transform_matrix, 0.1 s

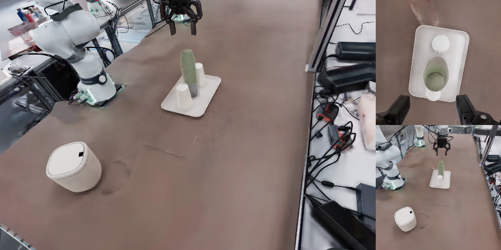R 464 143 311, 0 0 -100, 98 17 0, 63. Camera 841 -537 651, -36 56 -75, 90 41 -12
matrix: -0.174 0.985 -0.004 0.464 0.985 0.174 -0.002 0.143 -0.001 -0.005 -1.000 0.311; gripper: 0.063

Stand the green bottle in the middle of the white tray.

done
